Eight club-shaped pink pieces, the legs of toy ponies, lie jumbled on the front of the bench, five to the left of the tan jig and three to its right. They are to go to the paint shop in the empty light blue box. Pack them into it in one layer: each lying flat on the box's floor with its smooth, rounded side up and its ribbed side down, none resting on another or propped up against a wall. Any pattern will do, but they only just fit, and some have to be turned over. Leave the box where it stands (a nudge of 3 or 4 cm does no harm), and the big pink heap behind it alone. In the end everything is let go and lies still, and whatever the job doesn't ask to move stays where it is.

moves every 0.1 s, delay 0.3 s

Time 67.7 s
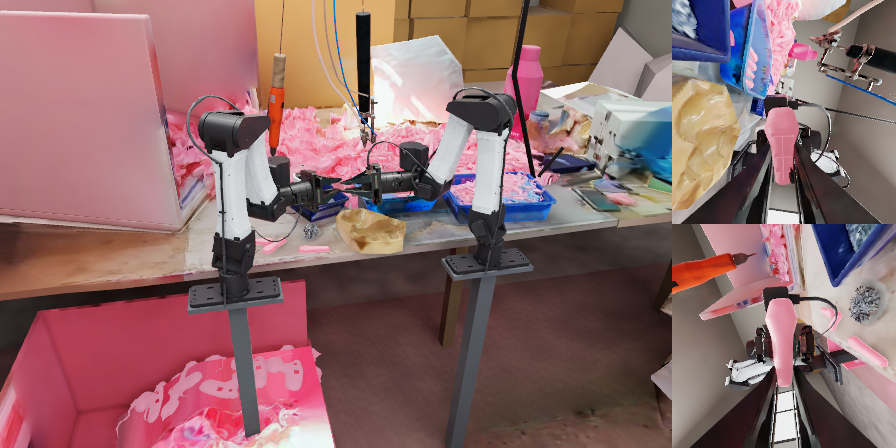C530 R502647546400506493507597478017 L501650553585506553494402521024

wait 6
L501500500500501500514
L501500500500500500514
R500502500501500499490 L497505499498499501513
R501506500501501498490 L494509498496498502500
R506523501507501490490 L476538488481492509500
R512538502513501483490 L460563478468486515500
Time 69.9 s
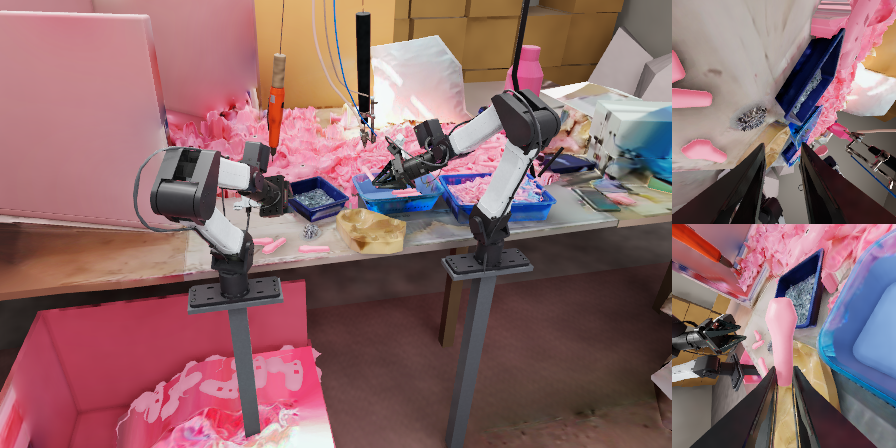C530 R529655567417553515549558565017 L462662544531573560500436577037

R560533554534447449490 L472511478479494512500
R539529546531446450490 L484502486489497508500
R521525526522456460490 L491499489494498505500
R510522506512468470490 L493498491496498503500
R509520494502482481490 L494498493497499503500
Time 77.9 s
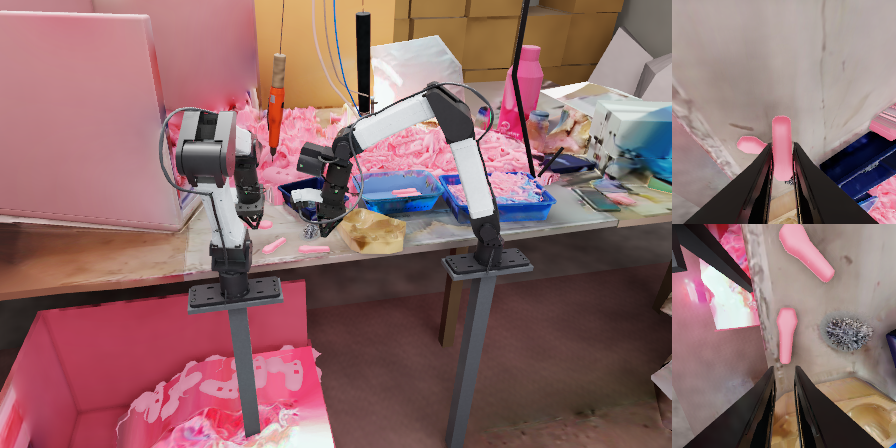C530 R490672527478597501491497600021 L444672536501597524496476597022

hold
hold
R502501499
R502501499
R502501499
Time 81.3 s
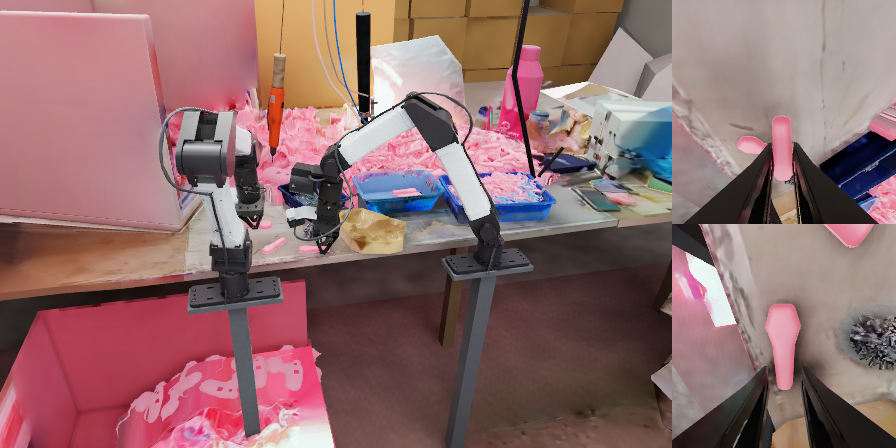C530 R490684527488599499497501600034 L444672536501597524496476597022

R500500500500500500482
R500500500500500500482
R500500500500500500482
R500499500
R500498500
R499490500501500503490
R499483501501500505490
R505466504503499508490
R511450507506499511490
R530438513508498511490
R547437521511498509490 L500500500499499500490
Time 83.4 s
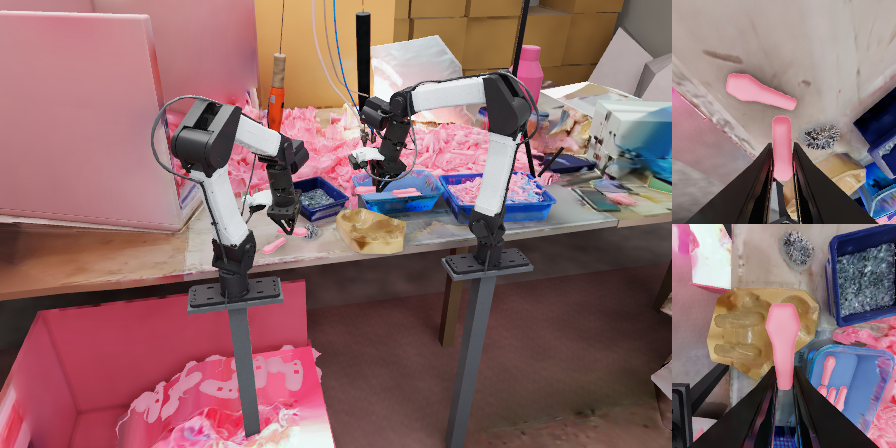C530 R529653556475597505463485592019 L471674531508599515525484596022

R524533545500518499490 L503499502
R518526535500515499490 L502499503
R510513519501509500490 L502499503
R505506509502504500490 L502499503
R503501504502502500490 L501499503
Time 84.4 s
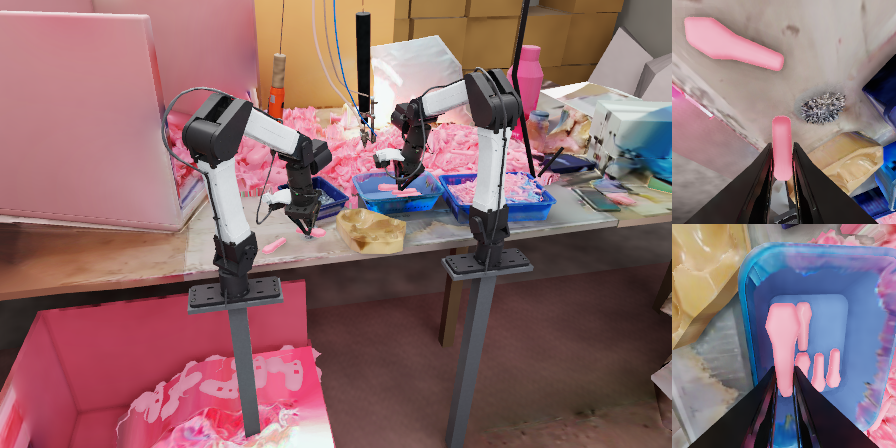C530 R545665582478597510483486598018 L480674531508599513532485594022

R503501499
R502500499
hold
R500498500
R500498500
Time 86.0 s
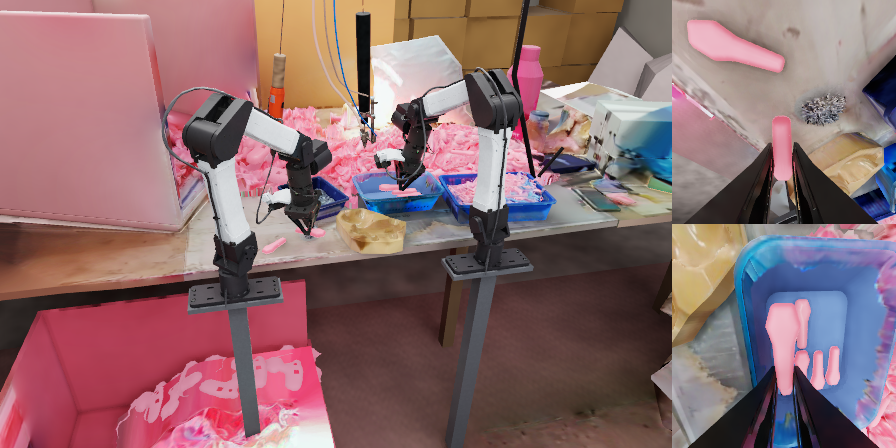C530 R546666582479597512484485598018 L479674531507599512532486594022

R484538508490497495490 L499522499492500506490
R484535508492497495490 L500515499494500504490
R488526504494497496490 L500506501
R491521501495498497490 L501502501
R495516500496498498490
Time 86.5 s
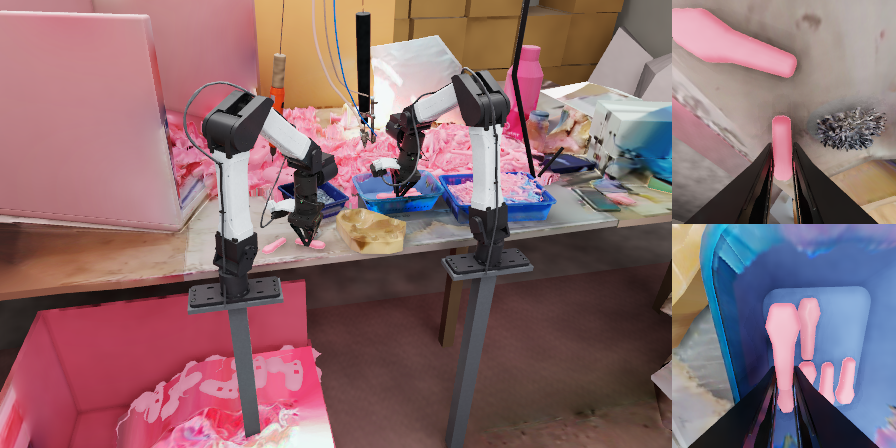C530 R544676584484599502482495598018 L479683531498600500532501595022

R496514499496499498490
R496511500497499498490
R496508501
R495506501
R495505501
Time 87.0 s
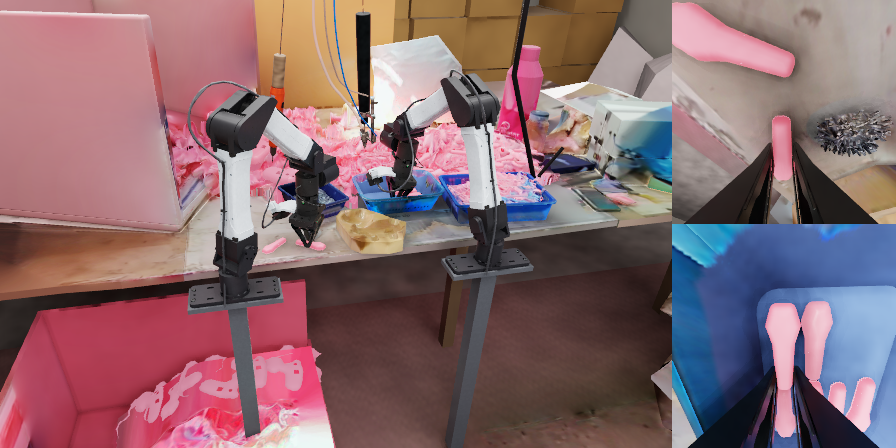C530 R543681584486599498481499598018 L479683531498600500532501595022

R496505501
R496506501
R497505499
R498504498
hold
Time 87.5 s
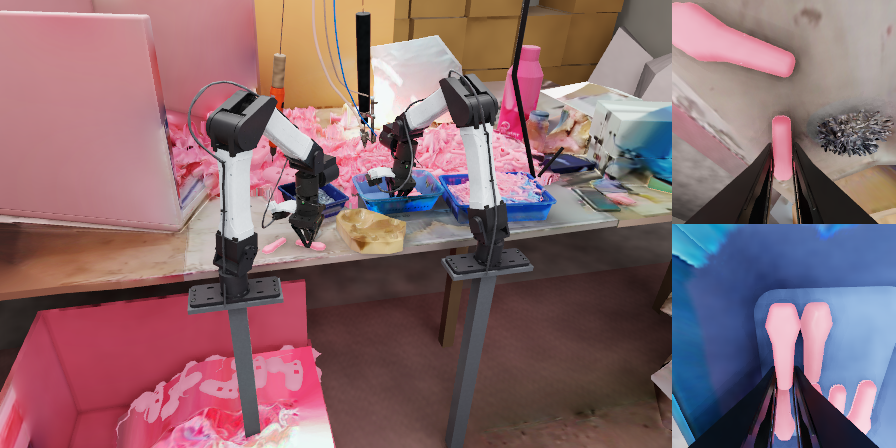C530 R542682585486599498481499598018 L479683531498600500532501595022

hold
hold
hold
hold
hold
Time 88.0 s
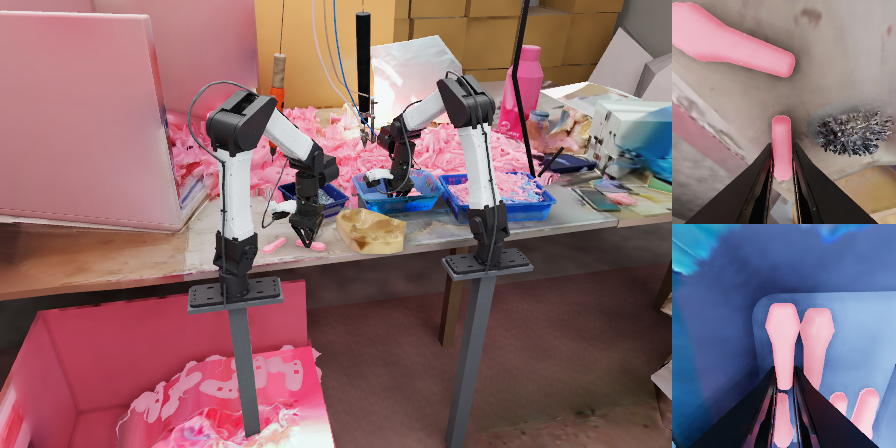C530 R542683584487599497480500598018 L479683531498600500532501595022

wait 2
R500499500500500500514 L499501499500500500516
R500499500500500500505 L499501499500500500516
L499498499501500499514
R500498501 L500496499
R500491502503500502500 L498484497505504497500
R499483504505500503500 L496472495508508495500
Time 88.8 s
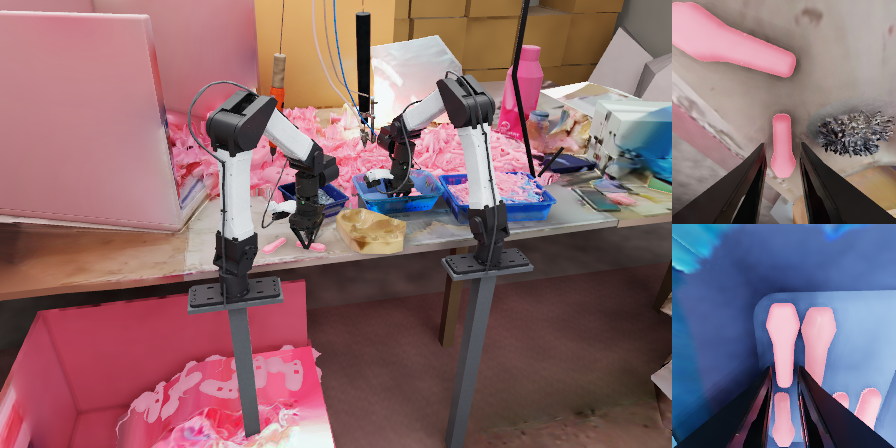C530 R542683584487599497481501598023 L479684531498600499532501595036

R502468502509505507500 L481460491509517495500
R504451501512510511500 L467454488508525498500
R500440488512519517500 L446459485503533503500
R493438477509527522500 L431464484498537508500
R483447456501532527500 L423469482494541509500
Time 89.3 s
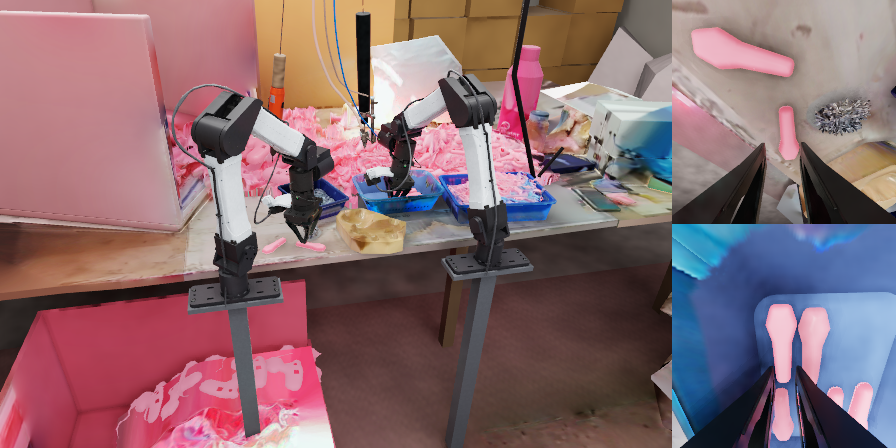C530 R542677584484599502483495598023 L476674529504600508544491590036

R473453444496535530500 L422469481492544508500
R463467437490531525500 L425465488493540505500
R460477439485529519500 L427462493496535502500
R452498448482524504500 L442468496498527501500
R447516452480520491500 L455476497498520500500
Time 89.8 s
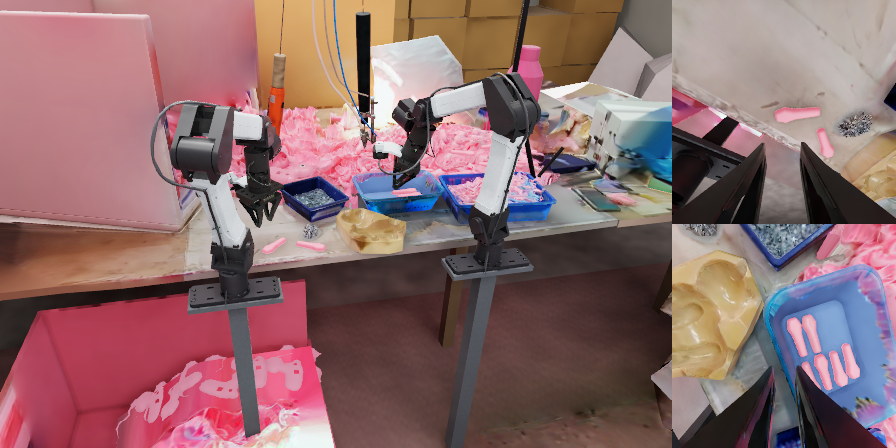C530 R538656566463591517519490598023 L445661526499600502572499570036

R444526458484517479500 L478487498498516500500
R444527464489516474500 L490492500499511500500
R441524466496512474500 L497494501501507500500
R438523466501508476500 L498493503503504501500
R432521472503502485500 L497493504503502501500
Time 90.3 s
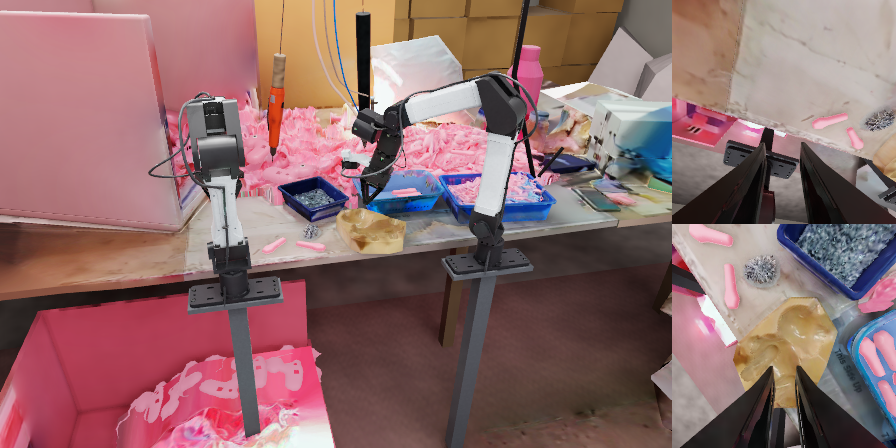C530 R513662544477597501534507594023 L428654524500600498584501555036

R428519478503498492500 L497493505504501501500
R444512492503498499500 L497494505503500501500
R459506503502498502500 L498496503
R485501507 L499497502
R494499507
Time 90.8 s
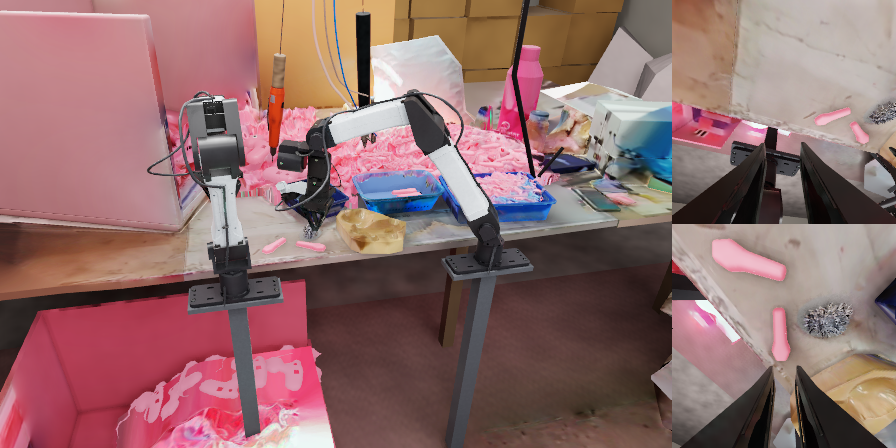C530 R479672531493600500532502595023 L428653525500600499586501551036

R501500505
R501501505
R500501505
R499501506
R499501505
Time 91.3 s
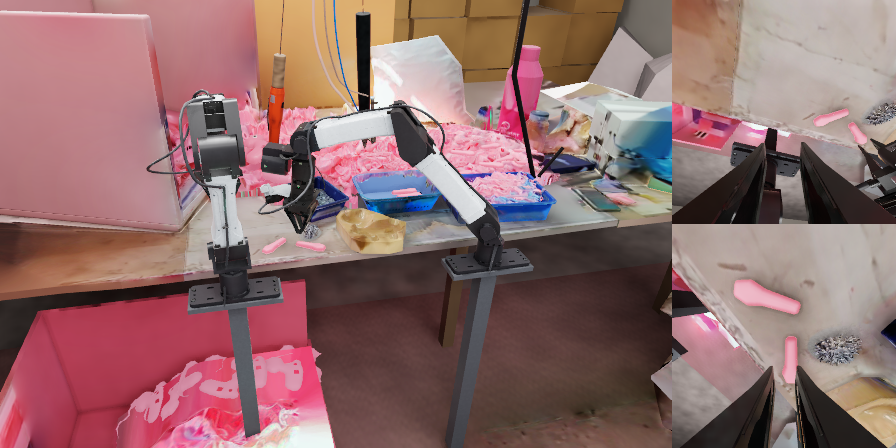C530 R476672531493600500531502595023 L427653525500600499586501551036

R499501505
R499501503
hold
hold
hold
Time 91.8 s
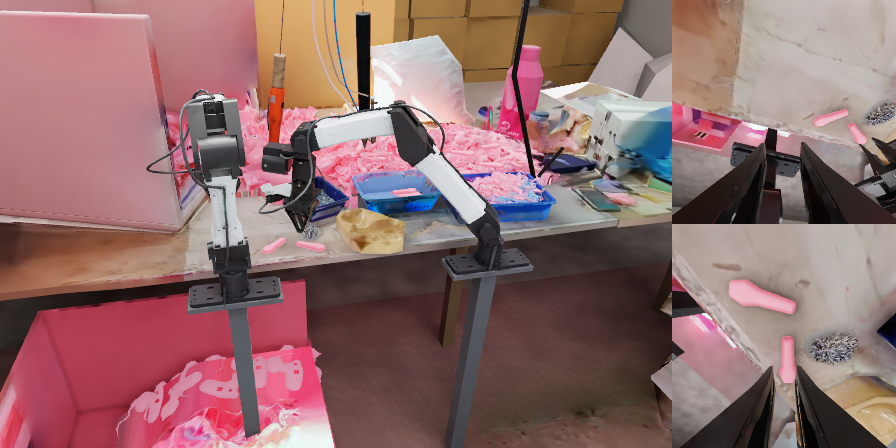C530 R476672532493600501532501595023 L427652525500600500586500551036

hold
hold
R501505499500500499519
R501509500499500498519
R503518500499500496510
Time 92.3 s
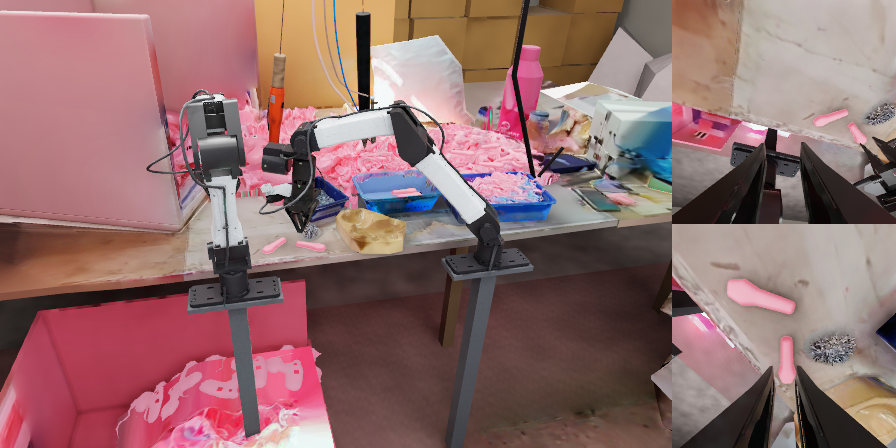C530 R476672532493600501531501595023 L427652525500600500586500551036

R503525501499501495500
R502525501499501495500
R501522501499501496500
R500517501499501497500
R498512501
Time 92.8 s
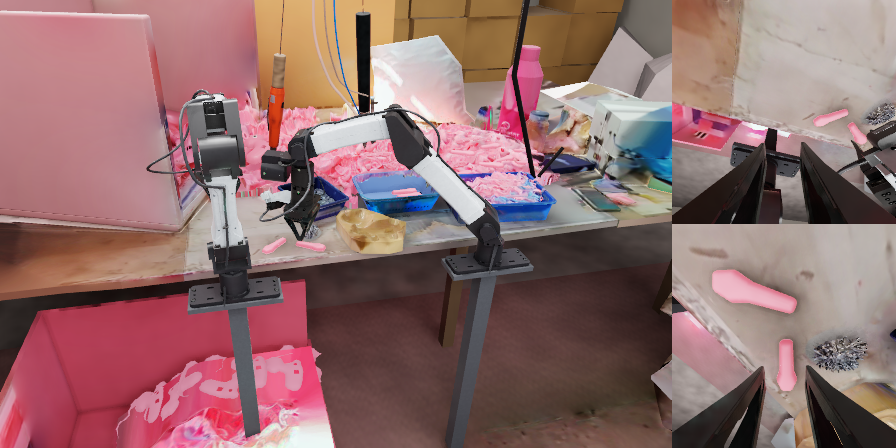C530 R477678532498600501531500595041 L427652525500600500586500551036

R496505501
R495502501
R496500501
R497499501
hold
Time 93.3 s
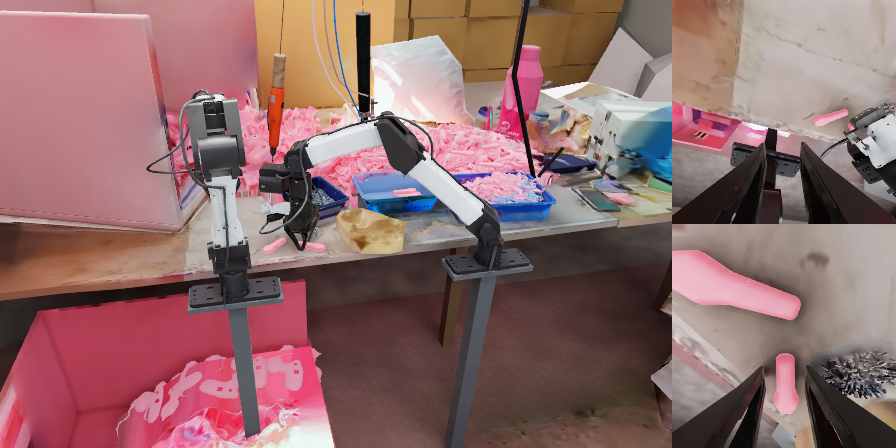C530 R477684533502600500531500595041 L427652525500600500586500551036

hold
R499500500500500500460
R499500500500500500460
R500500499500500500481
R501500499500500499482
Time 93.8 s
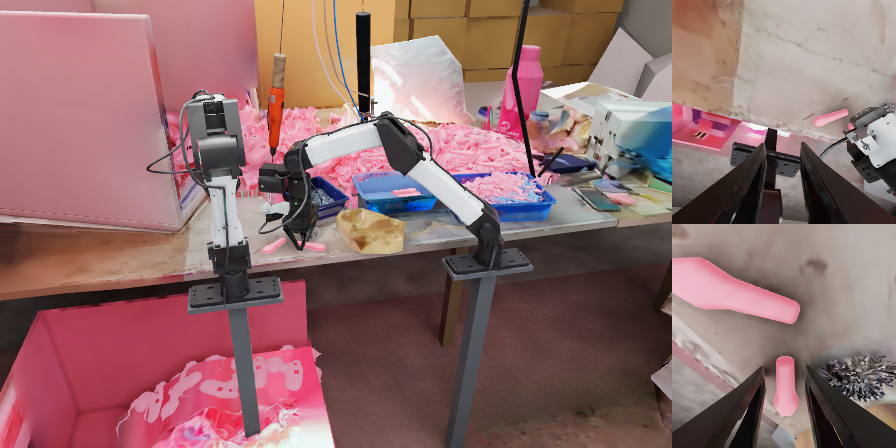C530 R476684533501600500532500595019 L427652525500600500586500551036

R501500499500500499482
R501500499500500499482
L499500503502502501500
L499500506503504501500
R500494500500501501490 L500505513507515502500
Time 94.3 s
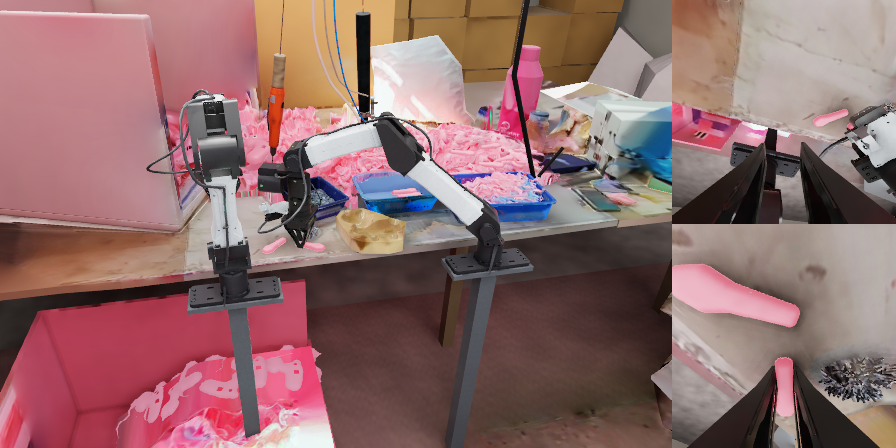C530 R476684533500600500532500595019 L427652525500600500586500551036

R499488500501502503490 L501511519510525503500
R498472504502509507490 L509526517511538504500
R498457507504515511490 L516540514510547505500
R519444515507530513490 L533543515510554505500
R537436523509543514490 L544539520512557506500
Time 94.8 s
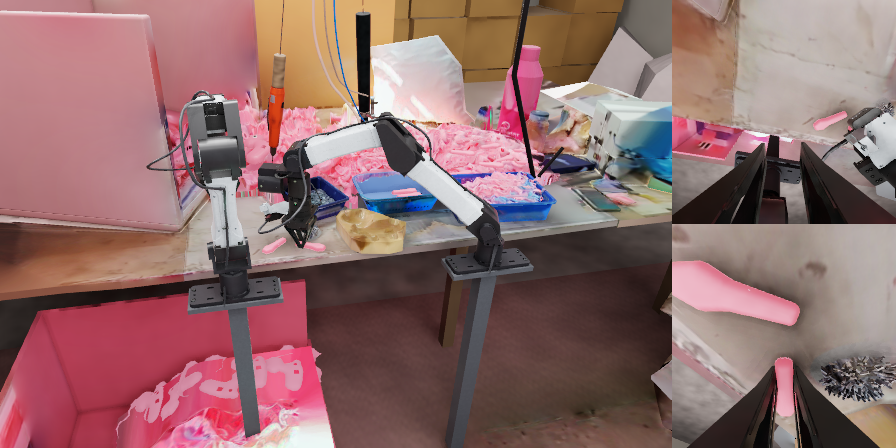C530 R476684533501600500532500595019 L427653528498600506591499541036

R558438531509556513490 L561529524513559504500
R564445537510563513490 L573522524513559503500
R569453538510567513490 L563516519510547502500
R571458537510568513490 L549515513507535501500
R570459534510567515490 L524513507503519501500
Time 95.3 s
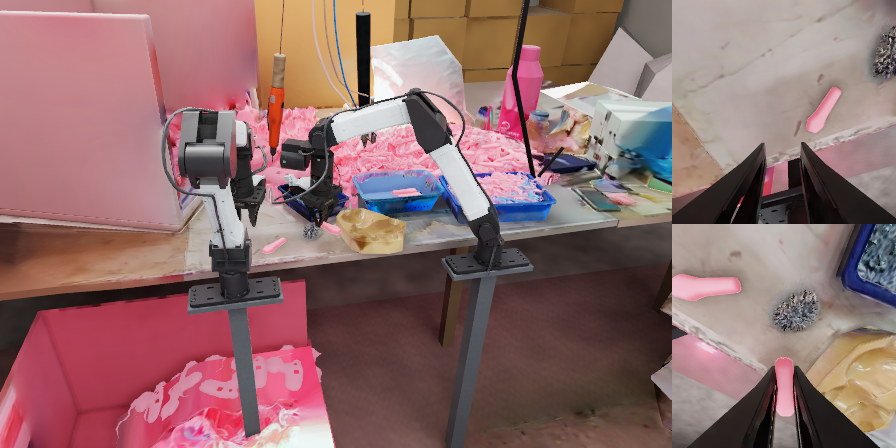C530 R494666539495599509574497568019 L447668532502598518594504467036

R569459533510565516490 L511511503501510501500
R563464535507560518490 L504509501500506501500
R558470538503555520490 L503508499499504501500
R556488549498551520490 L503508498499504501500
R554502557495547520490 L503508497499504500500
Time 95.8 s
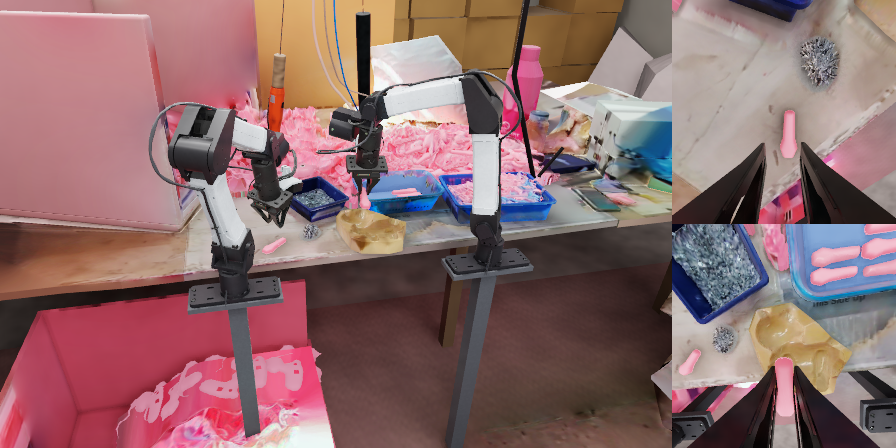C530 R521651553493597524599509493019 L458670536507597523582508443036

R551515560492547519490 L502507497499503500500
R547520560492546519490 L501505497
R524525559490544514490 L502502499
R504531559487543510490
R480529566489538507490
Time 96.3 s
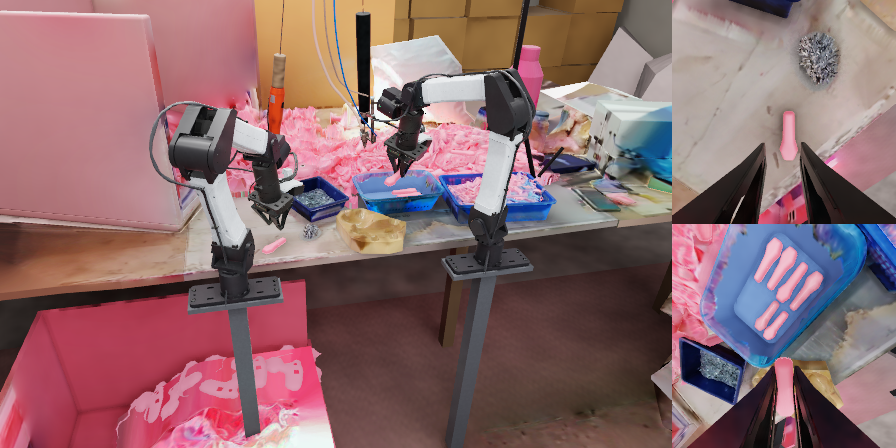C530 R547651577491597524568523431019 L459671536507597522580508441036

R468523571492536505490
R472514560496529504490
R481510547497523503490
R494503520497514502490
R499498506498509501490
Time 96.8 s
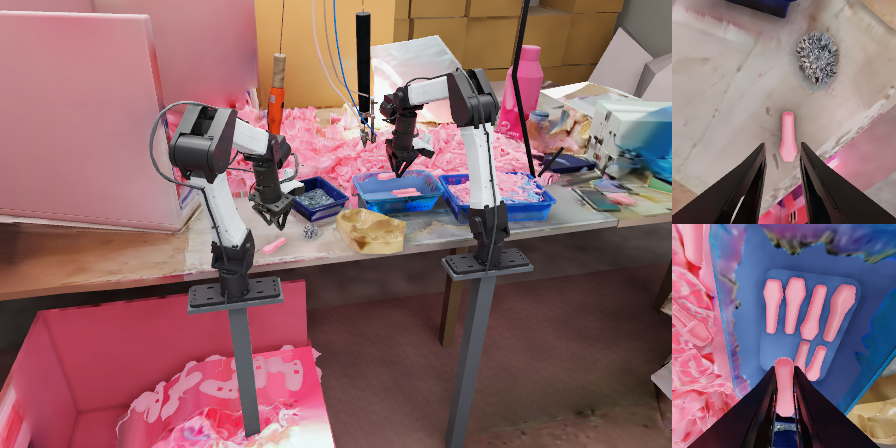C530 R542665606494599514527515405019 L459672536507597523580508440036

R503497496498505500490
R502496496499503500490
R501496498
R501496499
R501496499
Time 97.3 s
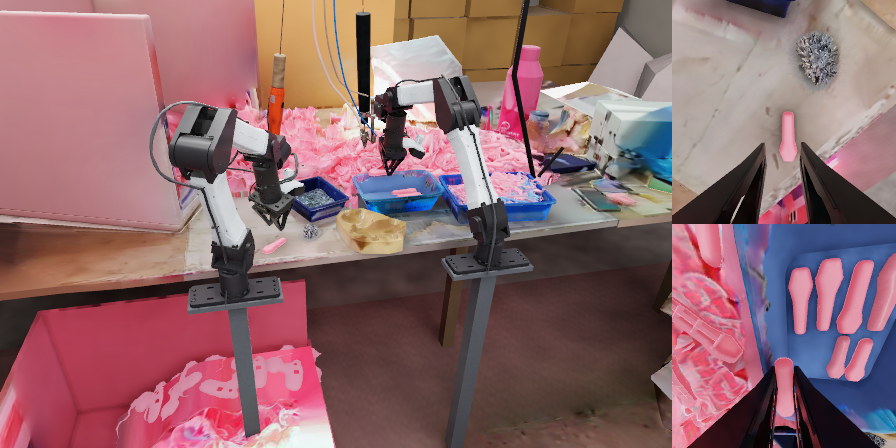C530 R540667611494599512516513402019 L459672536507597523580508440036

R500496500
R500496500
R500496500
R500496500
R500496500
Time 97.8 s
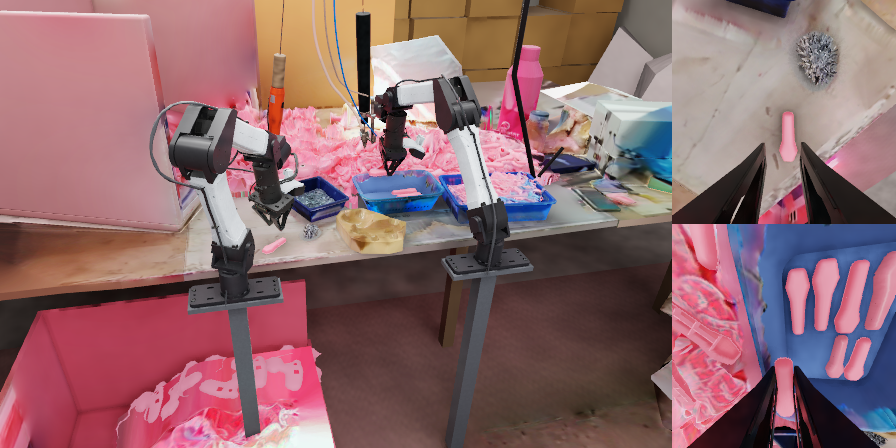C530 R540667611495599512515513402019 L459672536507597523580508440037

R500496500
R500496500
R499501499499499500490 L500506499497500501500
R497507498 L500511499494500502500
R494519495496498498490 L501520499489499503500
R490530493493497497490 L502523500487499504500
R490539492491496496490 L502520503489499503500
R490546491490496495490 L503514506492499502500
R493542491491497495490 L503508507495499501500
R496535492492498496490 L503506507496499501500
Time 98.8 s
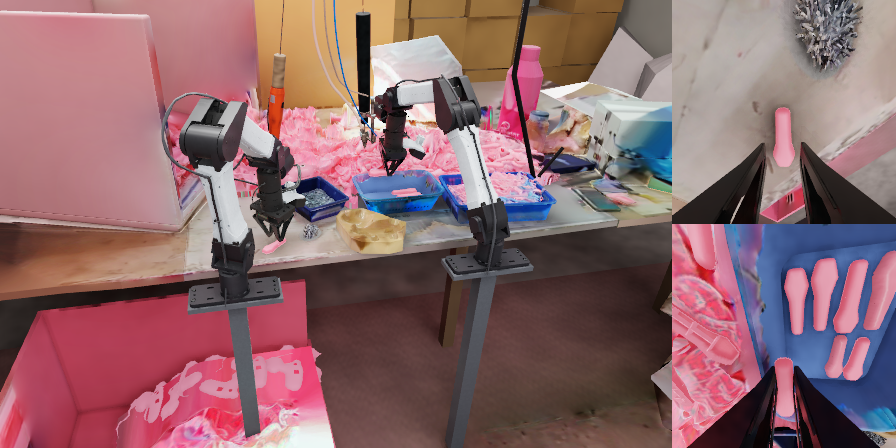C530 R540668611495599511515511402019 L458680533502600508579503439037

R498527495494499497490 L502503507
R499524496495499497490 L502500506
R498520497496499498490 L502498505
R498517497496499498490 L502498505
R498516497497499498490 L502498505
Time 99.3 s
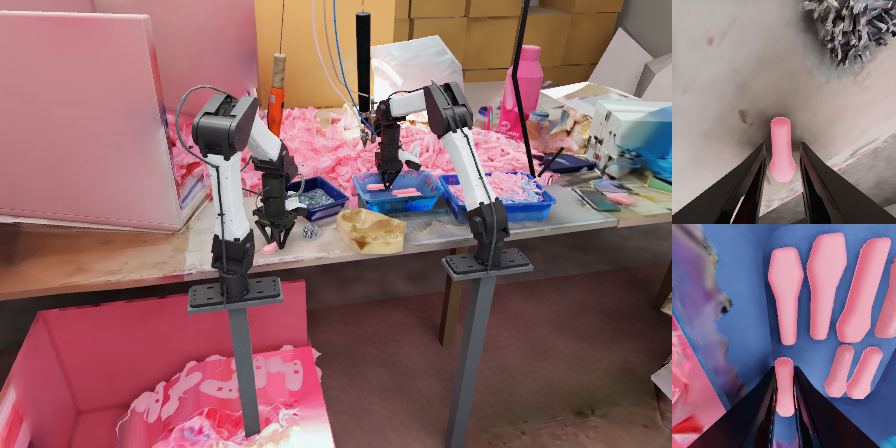C530 R539678609499600503517503402019 L458685533499600499579500439037

R498516497497498498490 L502498505
R498517496496499498490 L502498506
R498517496496499498490 L502498505
R498515497497499498490 L502498505
R499508497 L501498504
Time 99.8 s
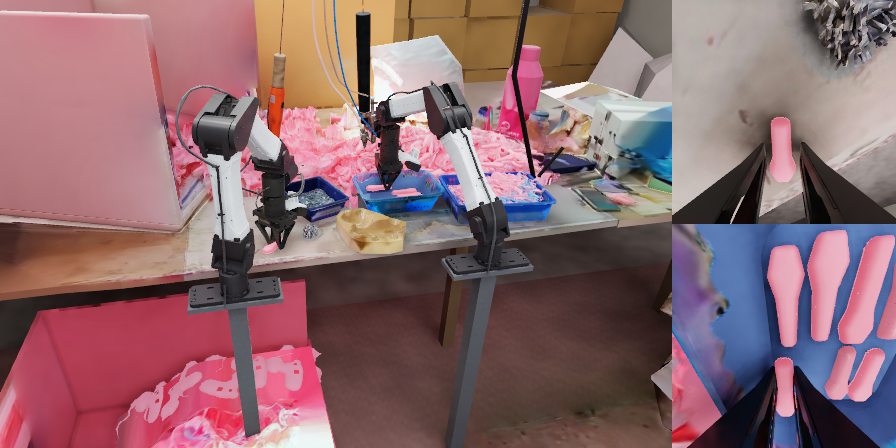C530 R539679609499600502517502402019 L458685533499600499580500439037

L501499502
hold
hold
hold
R500499501500500500514 L500500499500500500464
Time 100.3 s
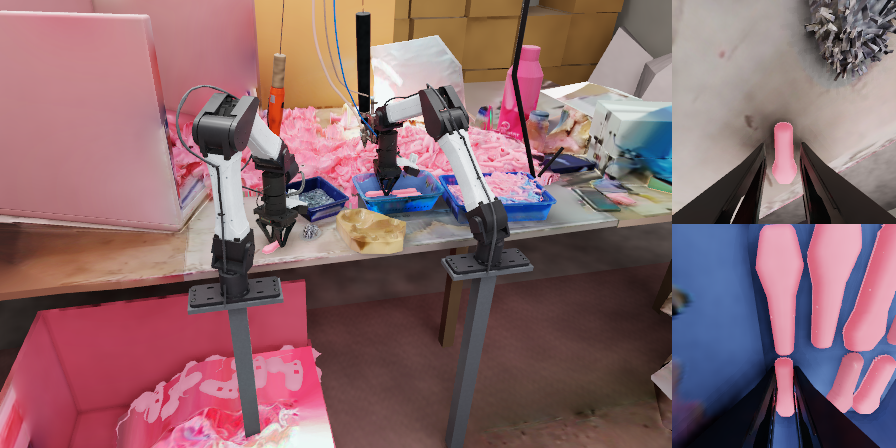C530 R538683608501600499518499402019 L459684535499600500580501440037

R500499501500500500505 L500500499500500500464
R500498501 L500499499501500500480
R501498500501500501500 L500497499501500500480
R501491501502500501500 L500486500507502498480
R501483503504500502500 L500475500513504496490
R505467506507501504500 L507466499518516495490
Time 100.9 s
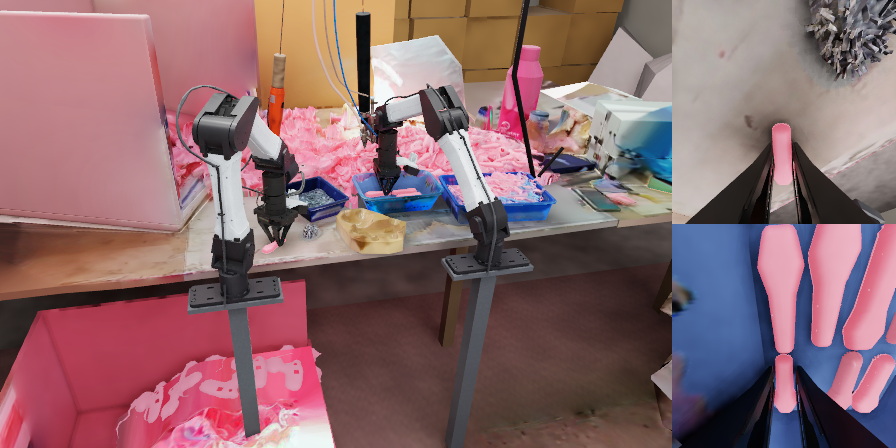C530 R538682608501600500518500402024 L459684535500600500580500440021

R509450509511503506500 L513464496519528496490
R510445509512503506500 L528479491512546502490
R513450509511504506500 L538494488505559507490
R511471505506503503500 L545505487500564511490
R508488501502502501500 L547505491500564511490
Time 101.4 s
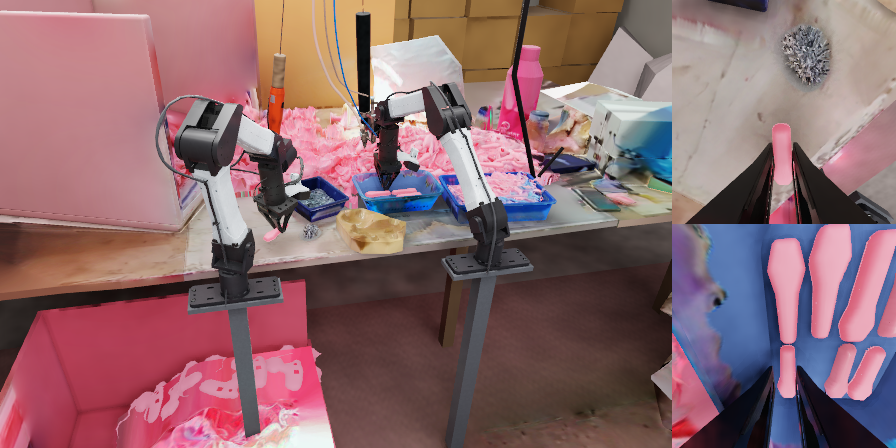C530 R538673610497600507517507402024 L464672536508597521567510426021

R505496498 L539501497501551507490
R504496498 L530499498502539505490
R504496498 L514499500501523503490
R504496498 L506499500501513502490
R504496499 L501499500501507501490
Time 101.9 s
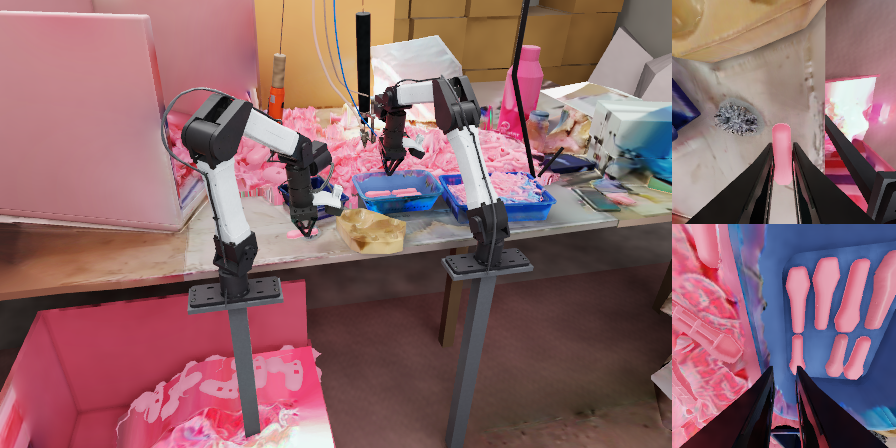C530 R540667611494599512515512402024 L482674531510599512500512401021

R503494500 L500499499501505501490
R502493501 L500499499500504501490
R501494501 L501499499500503501490
R500498500
hold
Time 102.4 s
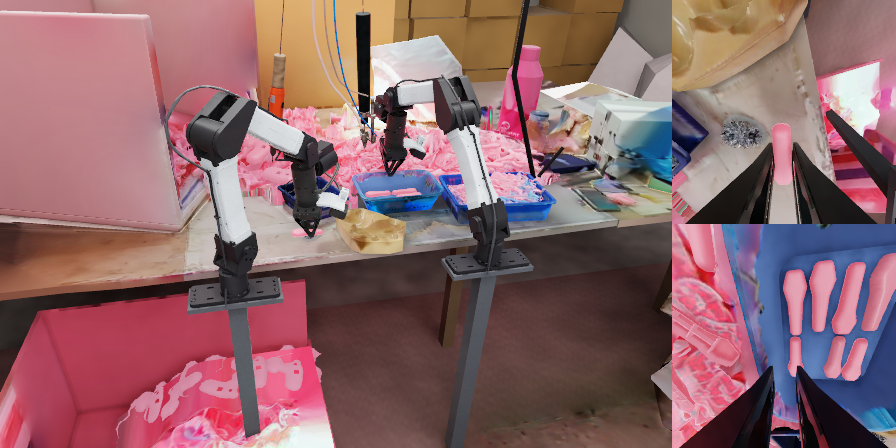C530 R541666611494599512514512402024 L483674531510599512491513401021

R500502500
hold
hold
hold
L499507500498500502490
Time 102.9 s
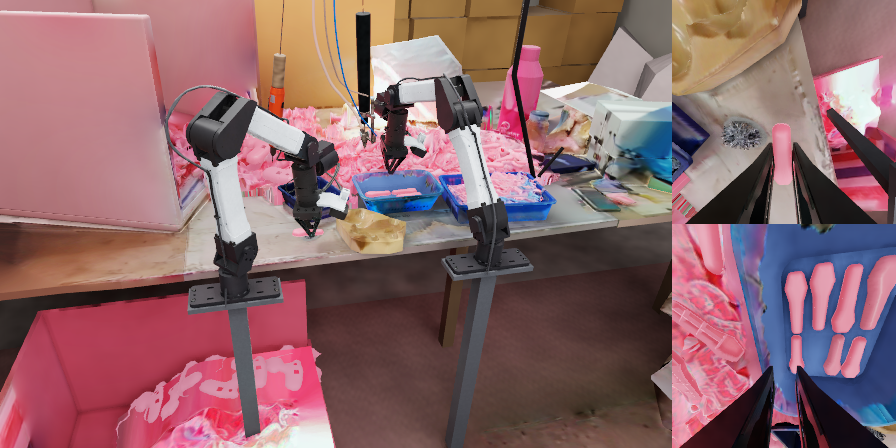C530 R541665611494599512514513402024 L484674531510599511489512401021

L500513500496501504490
L500522499493502506490
L500527499491502508490
L500522500493501506490
L500516501495501504490
L501506501
L501502502
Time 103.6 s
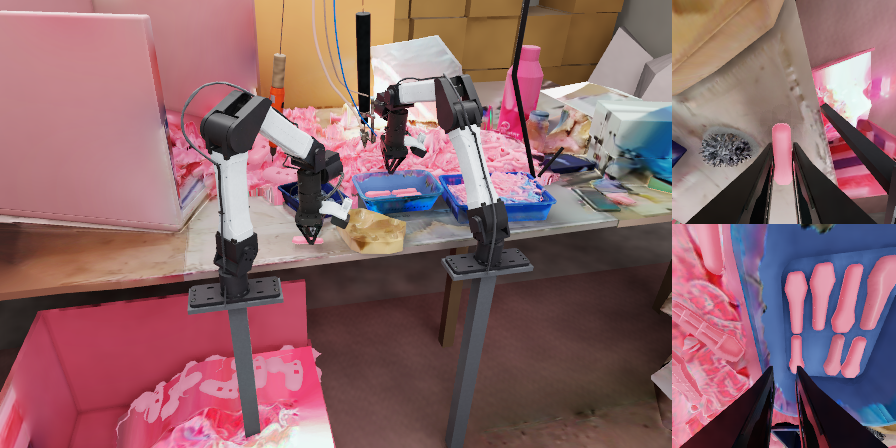C530 R541665611494599512514513402024 L483682531501600501487501401021

hold
hold
hold
hold
R501495494504485500520 L500501500500499500516
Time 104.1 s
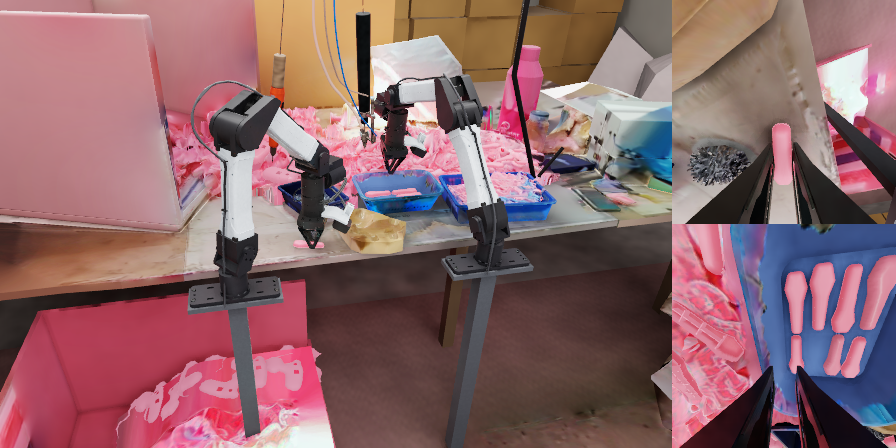C530 R541665611494599512514513402024 L484683531500600500486500401021

R501488487508470500520 L500501500500499500516
R509474462512454499511 L500498500501499499514
R512456445517445500500 L500495499
R506447435520440502500 L498483493503500495500
R496449436522437504500 L497471488504501491500
R474470437518434505500 L484459482500497485500
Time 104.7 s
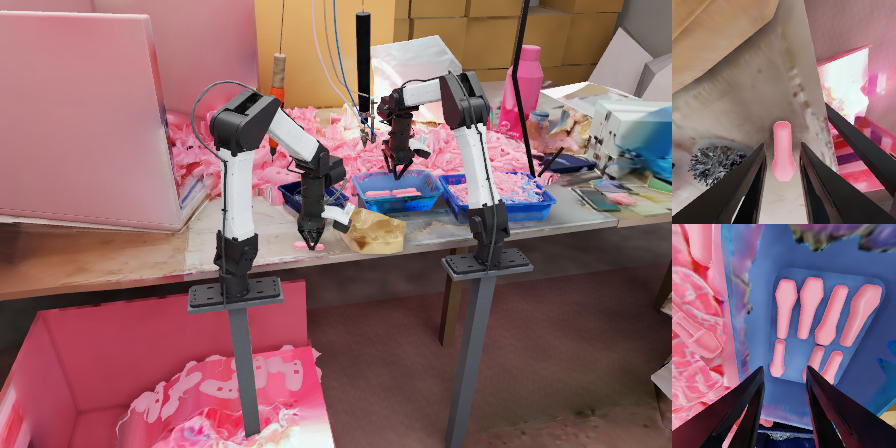C530 R545665602494599512538514409043 L484684531500600500486500401036

R460489435514433504500 L471455477495494482500
R450502434511432504500 L449460478489485478500
R447506432511432504500 L437466477485480475500
R448508436510434502500 L431469479489475470500
R448510440510435499500 L434469480495474466500
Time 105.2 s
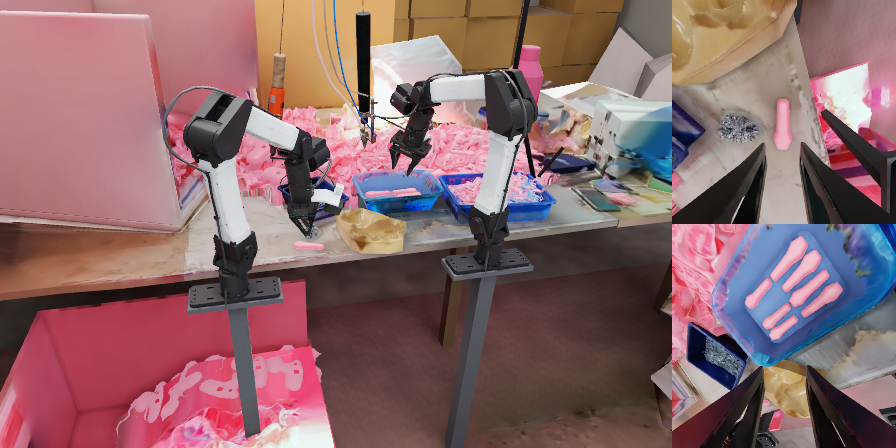C530 R540651571476595518591529471043 L476668531518598506496507400036

R443517449508436492500 L434469482506470467500
R439526456507436485500 L433469486513466469500
R435528464506436480500 L449473490516471477500
R437526467506436479500 L465477494516479483500
R436524470506439481500 L491483499512492489500
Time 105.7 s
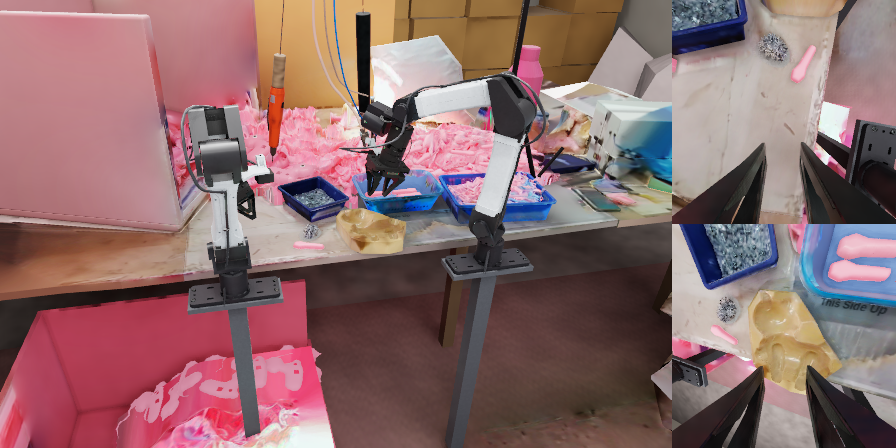C530 R519658546476597501584520550043 L438658528543588523551498414036

R435524470505442482500 L503488501508498492500
R444521475504454487500 L509490502505501494500
R456517480503465491500 L509491501504501495500
R483509489502479493500 L508492501503501495500
R498502495501488495500 L508493501503500495500
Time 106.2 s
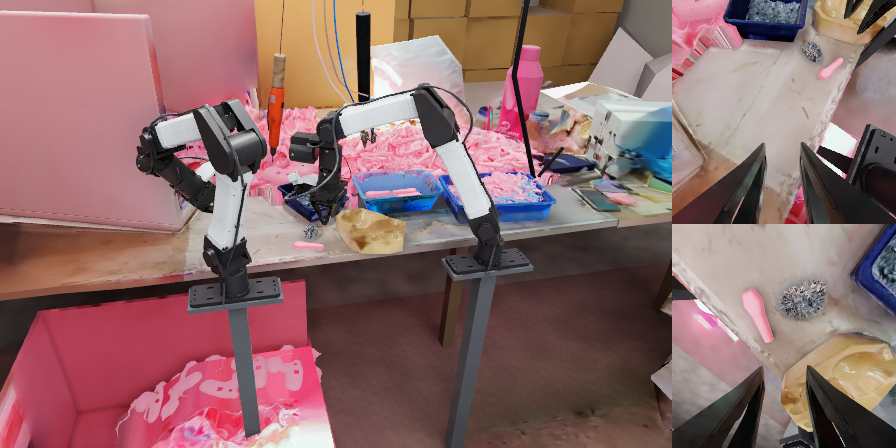C530 R486669534498600499530502596043 L427654526545579541566501425036

R507500499500494496500 L506494501502500496500
R505501499499496497500 L504496500
R501501499499497499500 L502498500
hold
R499502499
